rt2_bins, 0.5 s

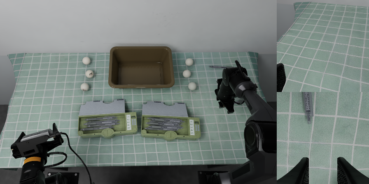R 313 -355 100, -2 -16 -99, -99 -10 4, 29. L 178 348 182, 86 29 -43, 30 -95 -5, 99. Camera 4 12 871, 42 -2 -91, -2 -100 1

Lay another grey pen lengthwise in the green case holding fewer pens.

0 137 99 127 117 126 134 179 128 128 128 128 128 128 0
